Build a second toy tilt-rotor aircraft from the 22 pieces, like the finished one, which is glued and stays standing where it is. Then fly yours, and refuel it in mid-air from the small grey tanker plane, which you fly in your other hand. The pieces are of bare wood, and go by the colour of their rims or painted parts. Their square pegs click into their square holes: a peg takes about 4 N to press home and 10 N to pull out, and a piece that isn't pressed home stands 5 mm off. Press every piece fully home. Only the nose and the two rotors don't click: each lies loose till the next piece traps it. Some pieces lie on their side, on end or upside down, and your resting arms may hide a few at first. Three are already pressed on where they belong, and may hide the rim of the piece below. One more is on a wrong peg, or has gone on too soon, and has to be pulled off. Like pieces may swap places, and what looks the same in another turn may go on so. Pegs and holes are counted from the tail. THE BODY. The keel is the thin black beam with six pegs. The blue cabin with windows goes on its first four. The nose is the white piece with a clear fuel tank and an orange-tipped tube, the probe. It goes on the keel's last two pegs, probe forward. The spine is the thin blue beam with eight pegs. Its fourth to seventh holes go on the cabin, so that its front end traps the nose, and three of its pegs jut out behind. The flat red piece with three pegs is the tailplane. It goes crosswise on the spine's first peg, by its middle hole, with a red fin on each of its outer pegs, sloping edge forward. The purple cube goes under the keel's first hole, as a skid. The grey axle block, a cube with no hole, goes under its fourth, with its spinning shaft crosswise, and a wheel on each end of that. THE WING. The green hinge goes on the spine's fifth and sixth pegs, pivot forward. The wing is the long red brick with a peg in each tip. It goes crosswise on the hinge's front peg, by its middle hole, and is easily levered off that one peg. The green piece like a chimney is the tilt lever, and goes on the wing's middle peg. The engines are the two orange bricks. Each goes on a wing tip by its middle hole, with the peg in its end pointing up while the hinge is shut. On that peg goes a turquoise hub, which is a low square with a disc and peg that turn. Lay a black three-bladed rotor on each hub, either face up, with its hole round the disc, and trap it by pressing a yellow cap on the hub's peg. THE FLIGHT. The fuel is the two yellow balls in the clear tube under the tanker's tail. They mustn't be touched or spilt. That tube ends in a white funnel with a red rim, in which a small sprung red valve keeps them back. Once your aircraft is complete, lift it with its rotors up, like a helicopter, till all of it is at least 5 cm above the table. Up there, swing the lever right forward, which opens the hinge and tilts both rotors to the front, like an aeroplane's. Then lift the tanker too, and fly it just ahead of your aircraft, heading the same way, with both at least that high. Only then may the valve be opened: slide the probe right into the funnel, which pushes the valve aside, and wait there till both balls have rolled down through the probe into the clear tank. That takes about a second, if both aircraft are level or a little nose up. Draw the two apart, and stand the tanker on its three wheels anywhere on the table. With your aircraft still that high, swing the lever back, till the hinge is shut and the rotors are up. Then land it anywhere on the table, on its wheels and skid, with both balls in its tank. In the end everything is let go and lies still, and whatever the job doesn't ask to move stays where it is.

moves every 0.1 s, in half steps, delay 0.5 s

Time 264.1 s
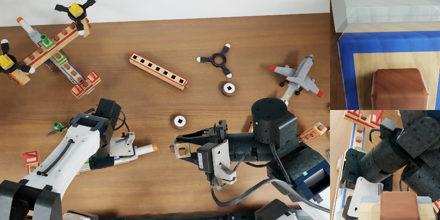C569 R506642288405531505487449585031 L451711295480598495525500403032

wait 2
L502486509504500499490
L505472515507500497490
L505446522511498496490
L507418530514498495490
L509414533514490491490
L509426531513484487490
L520448529510472476490
L531460534512462466490
L545460554516450450490
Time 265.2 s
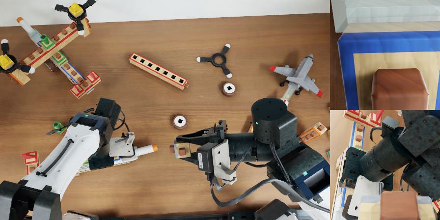C569 R506642288405531505487449585031 L451707294481598493525498403032

L556460567516440440490
L563450583517436428490
L571442593517434420490
L568424596516436413490
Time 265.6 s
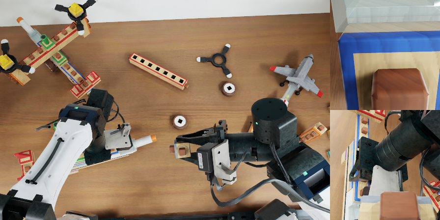C569 R506642288405531505487449585031 L452701298489599494536498407032

L565408598516438407490
L553390597515444403490
L545376595513450400490
L532362590514458398490
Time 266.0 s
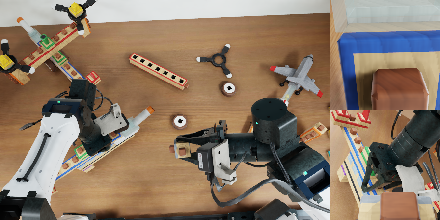C569 R506642288405531505487449585031 L456698306515599501559492420032

L521348585516464397490
L510340570516472399490
L503334556517482401490
L501340537515492409490
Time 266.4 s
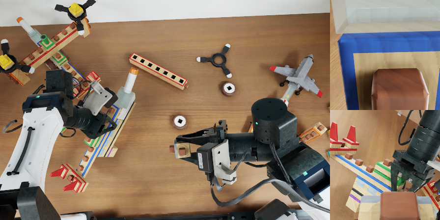C569 R506642288405531505487449585031 L460689320548586519576471442032

L498348524515500417490
L504366511514506431490
L505380505516510442490
L511398498515512454490
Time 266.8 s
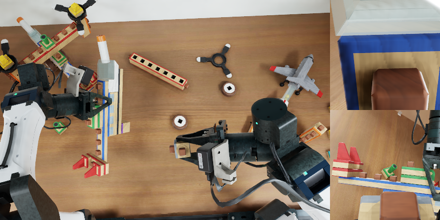C569 R506642288405531505487449585031 L457673333573555541568440458032

L513408497514514460490
L513422497514512468490
L511430498514510477490
L510440494511510480490
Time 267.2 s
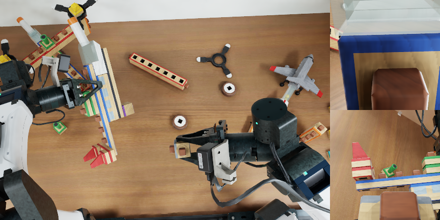C569 R506642288405531505487449585031 L454662336583533546552425459032

L510444492508510481490
L510446492510510482490
L510446494512510484490
L507450496511508486490
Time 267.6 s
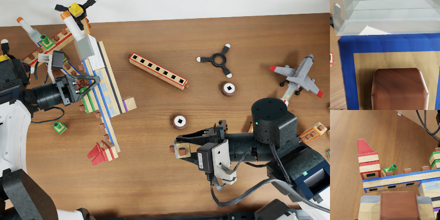C569 R506642288405531505487449585031 L455656337586522546543421457032

L507460496509508488490
L506474493506506491490
L503484495503504495490
L502494499
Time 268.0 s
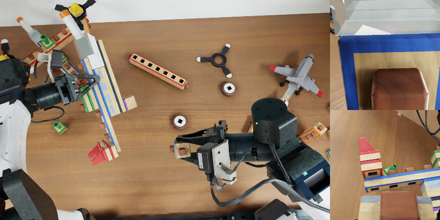C569 R506642288405531505487449585031 L455655337587520545541420456032

hold
hold
hold
hold
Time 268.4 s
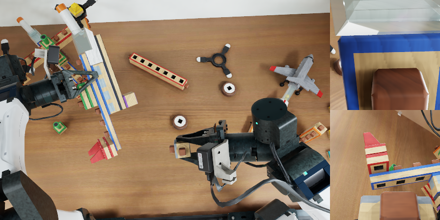C569 R506642288405531505487449585031 L456649336590513543534419453032

hold
hold
hold
hold
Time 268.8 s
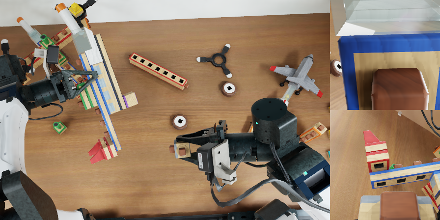C569 R506642288405531505487449585031 L456649336590512542534419452032

R512496509500504500490
R523492518502508500490
R521486523502504500490
R513478522501496502490
R488458540503486505490
R467450560504478507490
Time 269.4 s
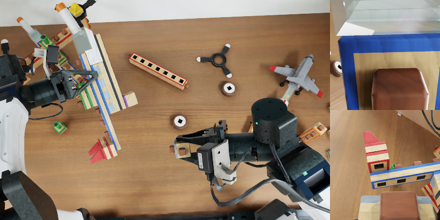C569 R506642288405531505488449585031 L456649336590512542534419452032

R447448592505474512490
R439452613505472515490
R433468626506470518490
R433476628509468523490
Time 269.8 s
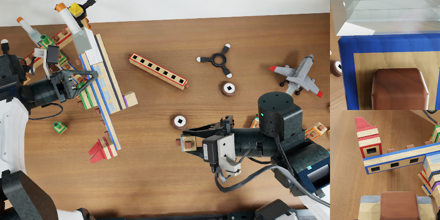C569 R509642292406533508490452587031 L456649336590513542534419452032

R438498625511470525490
R443516622511470525490
R452530608509472525490
R457540595508474527490
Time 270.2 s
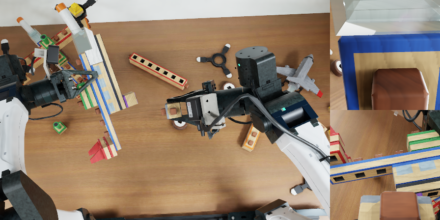C569 R500638311405531496482454587031 L456649336590513543534419452032

R466538568509478525490
R470534548507480522490
R475520521504482517490
R475512500503484515490
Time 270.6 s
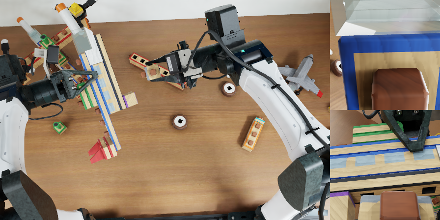C569 R487643337404522482473451583031 L456649336590513543534419452032

R469494484503488513490
R459486472502488511490
R461494464487492501490
R469486468486494499490
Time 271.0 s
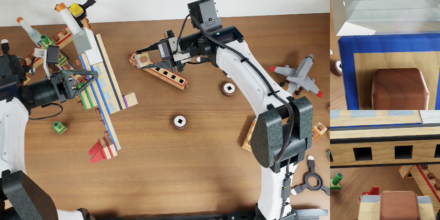C569 R482653347404514475471448580031 L456649336590513543534419452032

R484480482490500500490
R492474492494502501490
R497478493492502498490
R498482491495502497490
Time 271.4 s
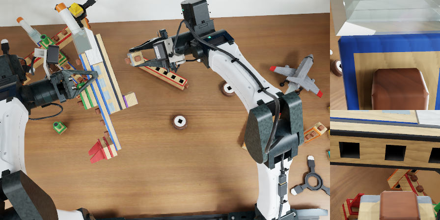C569 R477653348405510472472439574031 L456649336590513543535419452032

R500482492
R498482491
R498480491
R497480493
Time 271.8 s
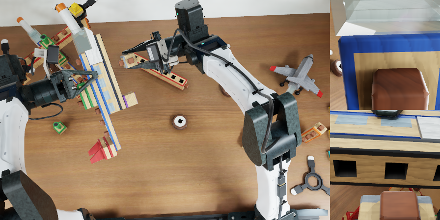C569 R474652346405508471472441575031 L456649336590513543535419452032

R497482493
R499486494
R499494496
hold
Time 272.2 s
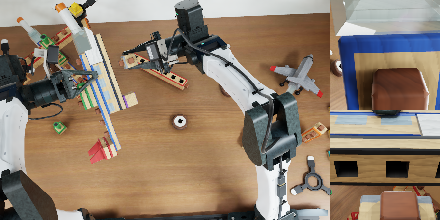C569 R474652346405509471471443577031 L456649336590513543535419452032

hold
hold
hold
R496508501
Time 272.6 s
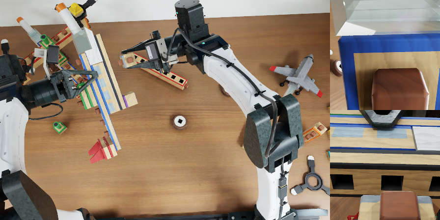C569 R473650345405509471472442576031 L456649336590513543535419452032

R491512502498498500490
R488518499
R482522498496496499490
R482520500
R484518500
R488516507497502497490
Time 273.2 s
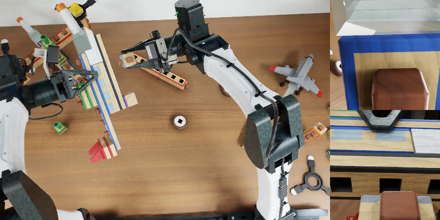C569 R473650345405509471472442576031 L456649336590513543535419452032

R490516514
R492516515
R495516513
R495514513
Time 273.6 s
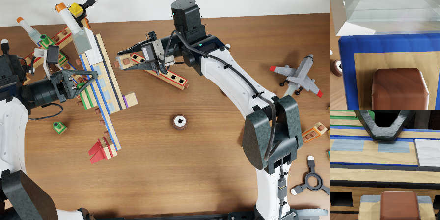C569 R471649343405508470471441576031 L456649336590513543535419452032

R493514511
R495514511
R495516511
R496516509
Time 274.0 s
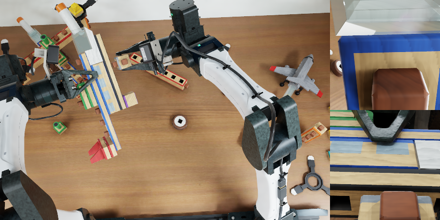C569 R470649344405509470471442576031 L456649336590513543535419452032

R497512505
R500504502
hold
hold
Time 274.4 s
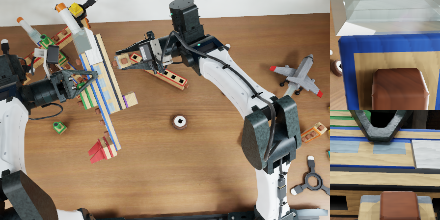C569 R470649344405509471471442576031 L456649336590513543535419452032

hold
R505500505
R509504512498502500490
R505506503498500500490
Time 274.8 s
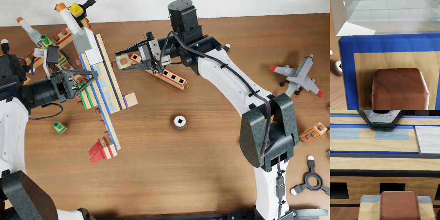C569 R470651345405509471471443577031 L456649336590513543535419452032

R500510492498498500490
R499508494
R502506500500500500490
R502506500
R502506500
R500506500
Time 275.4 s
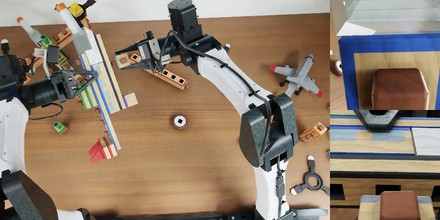C569 R469651345405509471471443577031 L456649336590513543535419452032

R500506500
R502506500
R502506499
R502506499
R502506499
R502506499
R500506498
R500506498
R502506499
R502504499
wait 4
